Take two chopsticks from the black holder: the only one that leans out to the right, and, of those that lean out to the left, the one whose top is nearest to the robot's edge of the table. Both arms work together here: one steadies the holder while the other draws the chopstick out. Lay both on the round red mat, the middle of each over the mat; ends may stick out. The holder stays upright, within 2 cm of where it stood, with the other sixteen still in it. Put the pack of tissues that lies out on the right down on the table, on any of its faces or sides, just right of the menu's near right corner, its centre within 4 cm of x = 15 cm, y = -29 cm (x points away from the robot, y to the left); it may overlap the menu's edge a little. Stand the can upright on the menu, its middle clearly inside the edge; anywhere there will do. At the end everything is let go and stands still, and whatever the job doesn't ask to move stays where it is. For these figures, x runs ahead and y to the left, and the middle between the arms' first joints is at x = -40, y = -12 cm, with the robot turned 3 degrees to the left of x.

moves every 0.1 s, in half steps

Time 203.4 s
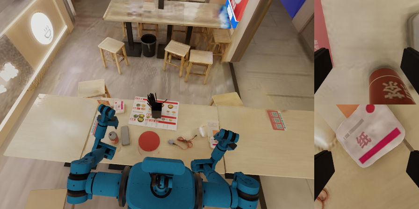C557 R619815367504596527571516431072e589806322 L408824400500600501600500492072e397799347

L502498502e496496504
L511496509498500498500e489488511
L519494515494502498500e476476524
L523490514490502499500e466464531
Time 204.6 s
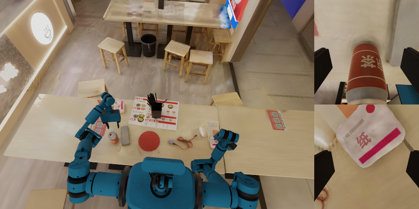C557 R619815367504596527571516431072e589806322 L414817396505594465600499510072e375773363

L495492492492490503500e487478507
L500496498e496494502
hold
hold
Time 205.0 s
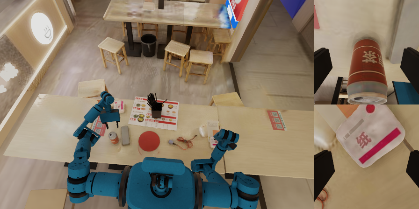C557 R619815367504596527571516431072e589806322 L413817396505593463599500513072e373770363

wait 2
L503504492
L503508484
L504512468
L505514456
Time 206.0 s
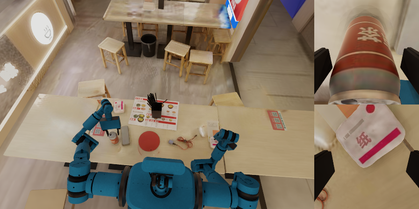C557 R619815367504596527571516431072e589806322 L416820381505593463599500513072e370779356

L504504472
L503504482
L501502492
hold
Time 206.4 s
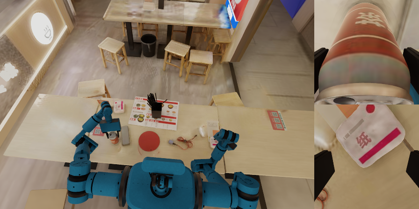C557 R619815367504596527571516431072e589806322 L416821378505593463599500513072e369781354

L500500500500500500484
L500500500500500500484
L500500500500500500492
L500500500500500500492
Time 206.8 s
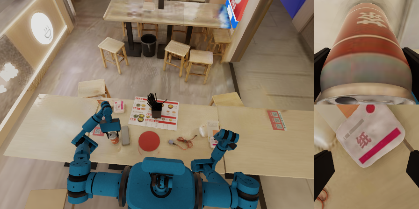C557 R619815367504596527571516431072e589806322 L416821378505593463599500513066e369781354

L500500500500500500491
L500486500
L500472498
L500456500
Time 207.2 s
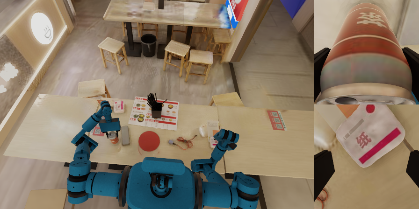C557 R619815367504596527571516431072e589806322 L416817377504593462599500513066e369779355

L500440502
L502450504
L502464504
L500482500e487476509
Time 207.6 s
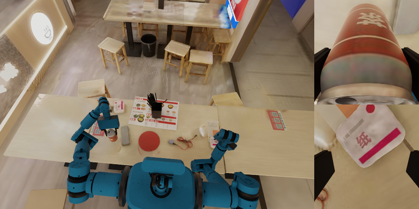C557 R619815367504596527571516431072e589806322 L416808378505593463599500513066e369775359

L500494500e486484503
hold
hold
hold
R502500500500508502500 L509500515500492500490
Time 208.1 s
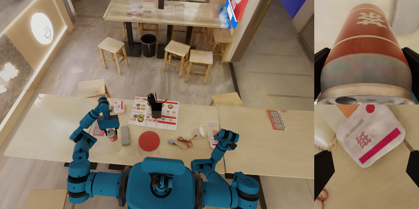C557 R620815367504596527570516430072e589806322 L416807378505593463599500514066e368773360

R506502498498518502500 L520500529500484500490
R510504497496534504500 L540500553500468500490
R514506497495546508500e508498505 L558500576500454500490
R516506497495550508500e509496507 L565500585500448500490
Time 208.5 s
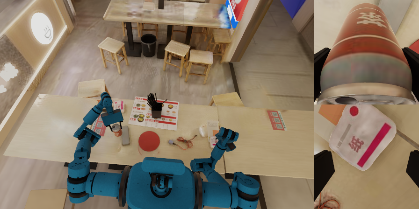C557 R622816365507597522546516413072e588805323 L425808391515593466591501541066e375771364

R520504494494552506500 L567500589500446500490
R516504495495554508500 L571498593500446498490
R514506497495554508500 L569498591500446498490
R514506497495554508500 L569498591500446500490
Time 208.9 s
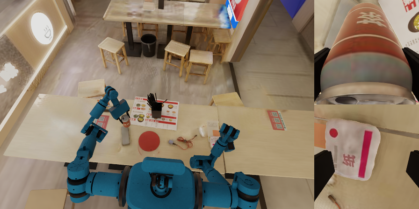C557 R626817364508599514505513401072e587803326 L440808411528593475566501575066e387767369

R516504495495554508500 L567500589498448500490
R516504495495554508500 L558510572500458500490
R516506497495554508500 L544524555500466500490
R516506497495554508500e510488519 L525538532500482500490
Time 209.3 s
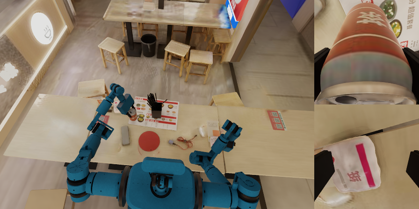C557 R629818363506600506462508408072e586799331 L451811426534593485540500592066e396764373

R516504497495554508500e514488519 L509548509500494500490
R516504497495552508500 L504538502
R514504497495548508500 L502532498
R510504497496534506500 L500518500
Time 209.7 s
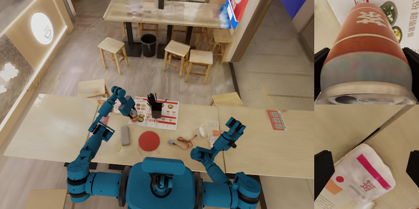C557 R632820362501600501431501428072e587796334 L452819427535593486538500593066e397767371

R508502499498522504500 L500510500
R504500500498512502500 L500504500
hold
L500500500500500500514
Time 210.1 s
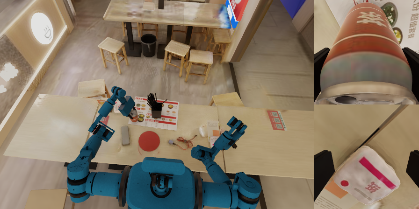C557 R633820362500600500425500433072e587795336 L452820427535593486538500593067e397767371

L500502500500500500507
hold
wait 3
L496490502
L494480502
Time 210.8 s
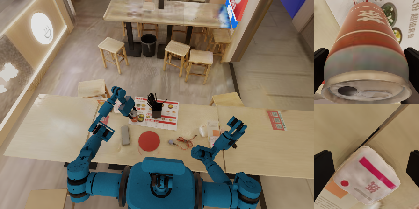C557 R633820362500600500425500434072e587795336 L452819428534593486538500592073e397767372

L486462505
Re510508493 L479446510
Re512508493 L477440512
L479442510
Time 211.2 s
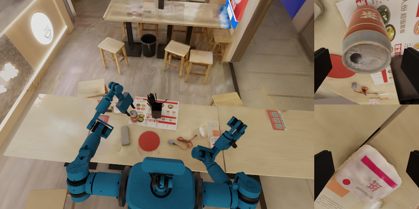C557 R633819363500600500425500434072e588796335 L448808429534593486539500592073e396761374

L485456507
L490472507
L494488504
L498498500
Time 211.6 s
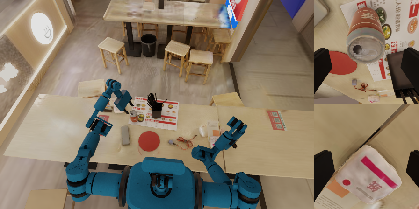C557 R633819363500600500425500434072e588796335 L446803430534593486538500592073e395757375

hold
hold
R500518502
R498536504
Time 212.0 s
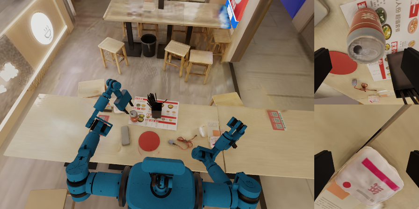C557 R633822363500600500425501434072e588797334 L446803430534593486538500592073e395757375

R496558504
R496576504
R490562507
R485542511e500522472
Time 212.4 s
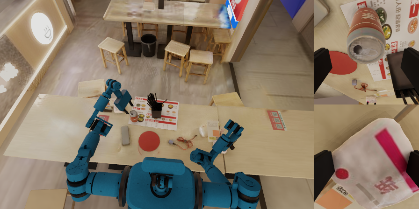C557 R633830363501600500426500433073e586800330 L446803430534593486538500592073e395757375

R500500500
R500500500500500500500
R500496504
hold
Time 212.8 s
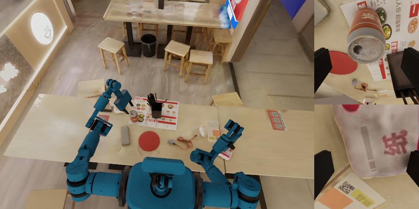C557 R633829363501600500426501433073e586800330 L446803430534593486538500592073e395757375

hold
hold
R500490498
R500482494
R504478480504514500500
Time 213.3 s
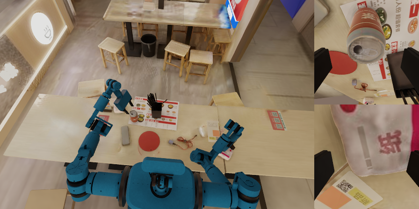C557 R633827362501600500425501434073e586800330 L446803430534593486538500592073e395757375

R505474465506524502500
R508486447508538503500
R513496433510550503500
R513500433512550503500e500518478
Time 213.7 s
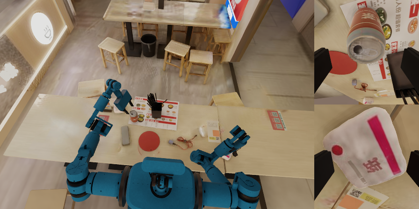C557 R635824350500600508408503460073e586801329 L446803430534593486538500592073e395757375

R511504435510548501500
R508504449506536502500
R506502467506522502500
R503500486504510500500
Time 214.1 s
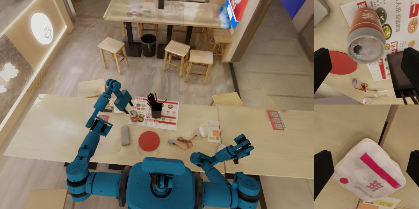C557 R637824341502599513402504483073e586803326 L446803430534593486538500592073e395757375

hold
hold
hold
R502508500492500503500
R502516498486500503500
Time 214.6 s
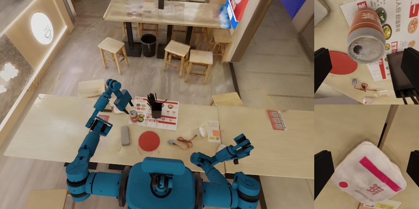C557 R637826341501600509401502483073e586804325 L446803430534593486538500592073e395757375

R502536500484498501500
R502554502484498501500
R497548508490498503500
R495538516
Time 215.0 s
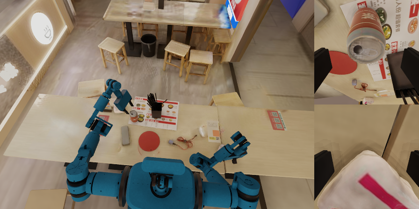C557 R638835342500600500402500482073e584805323 L446803430534593486538500592073e395757375

R496520524500498500500
R494506531500496500500
R497500534500490500500e512502499
R497500536500484500500e518504499
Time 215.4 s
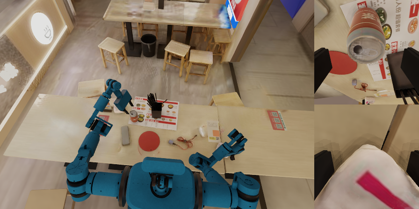C557 R636837349500600501403500477073e583805323 L446803430534593486538500592073e395757375

R499500540500482498500
R497498544500480500500
R494498553500476500500
R493500561500472500500e521496510
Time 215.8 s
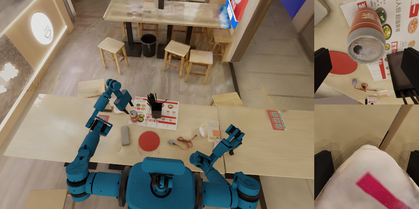C557 R635837359500600500408500460073e585804325 L446803430534593486538500592073e395757375

R489500565500470500500e525496510
R489500565500470500500
R485500565500470500500
R481498566500470500500
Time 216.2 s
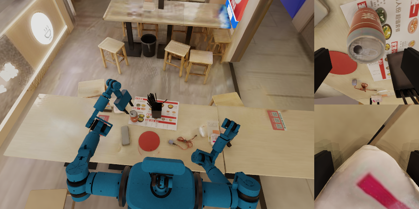C557 R632838373500600500420499440073e589802329 L446803430534593486538500592073e395757375

R477498566500470500500e521488516
R477500564500470500500e525490516
R475500560500470498500
R471498562500470498500
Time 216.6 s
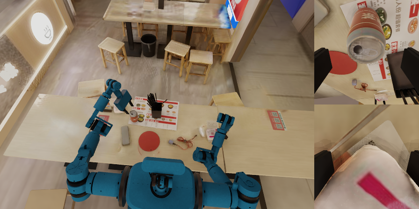C557 R627838387500600500436500423073e592798333 L446803430534593486538500592073e395757375

R465498561500470500500
R462498557500470500500e515482519
R458500553500470500500e517482517
R458500549500470500500
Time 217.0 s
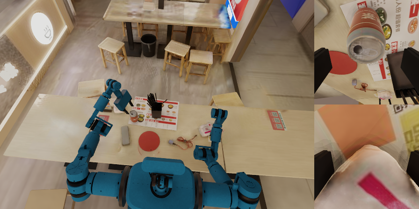C557 R618838400500600500455500411073e593794337 L446803430534593486538500592073e395757375

R452498548500468500500
R449498544500470500500
R441498539500470500500
R438498533500468500500e501484512
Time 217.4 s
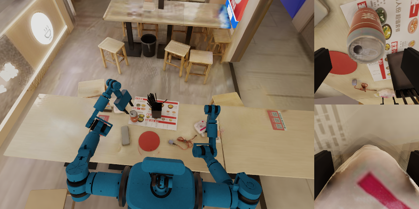C557 R605837409499600500478500402073e590789341 L446803430534593486538500592073e395757375

R436498525500468500500e503488508
R439500519500468498500
R439500513500470498500
R430498507500470500500
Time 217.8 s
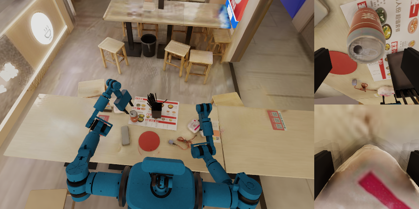C557 R592837413500600500502500400073e588787343 L446803430534593486538500592073e395757375

R436498501500472500500
R448500498500474500500e500500498
R454500496500478500500e508502497
R465500493500482498500
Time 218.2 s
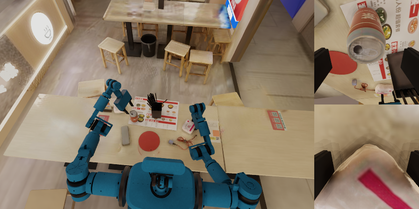C557 R580837413500600500520500402073e586786342 L446803430534593486538500592073e395757375

R467500494500484500500
R469500494500486500500
R488488499500490500500e516496505
R502478502e529492512
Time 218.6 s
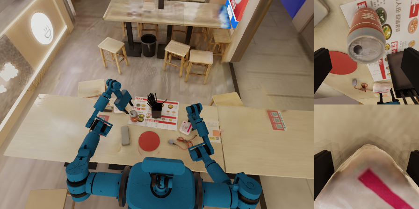C557 R575836411499600500529500404073e586785343 L446803430534593486538500592073e395757375

R521452506
R525428508
R517436509
R508452505
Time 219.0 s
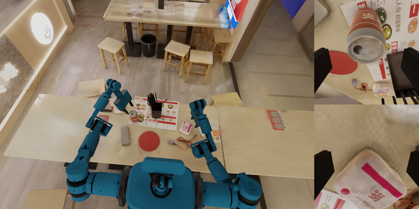C557 R579823413500600500529500404073e589781347 L446803430534593486538500592073e395757375

R504474504e519486511
R500494502e518496505
hold
hold
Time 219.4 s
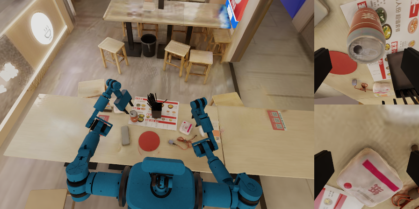C557 R579821413500600500529500404073e591779348 L446803430534593486538500592073e395758375

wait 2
R490496503500502506500 L506498500506502504500
R482494505501504510500 L512496497515504507500
R467486513504508520492 L526494496527506514500
R451482518504512530492e514498505 L536492493538508521500
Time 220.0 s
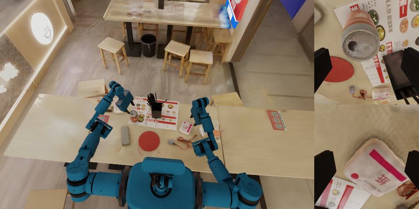C557 R574820414488599501524504403068e591779348 L449801430526596500541489590073e395762373

R439478521505514538489e518500503 L543490491546510525500
R438474523505516540491 L545492490546512527500
R434474523505516542489 L547488490548512524500
R432474523505516542491 L547488488548510524500
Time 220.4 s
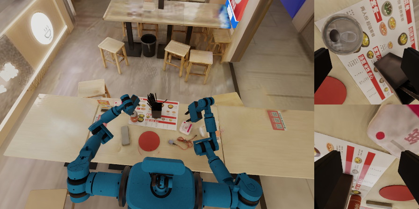C557 R560813420459591509509514401054e593780348 L458798429508593535552466579073e399769371

R431474521505516542489 L545490488546512527500
R433476521505516542491e511526483 L547490490546512527500
R434476523505516542489e515530481 L547488490546510527500e558548477
R437476521505516540491 L547488488546512527500e569568463
